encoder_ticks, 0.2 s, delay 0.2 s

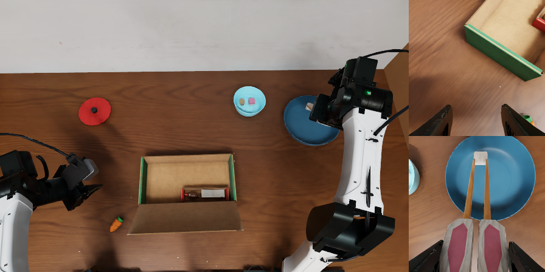R joints -16 112 116 -72 1 6, 432 -382 233, 36 -13 -92, -37 -93 -2, 50. L joints 24 79 59 -62 40 75, 273 261 161, 38 -52 -77, -80 -59 1, 39. Camera 78 -32 896, 41 -2 -91, -2 -100 1
1867,3320,3372,1233,2055,2112,50,2325,2949,2718,1348,2507,2902,39

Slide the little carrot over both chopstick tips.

1878,3330,3409,1211,2072,2131,47,2325,2949,2718,1348,2507,2902,40
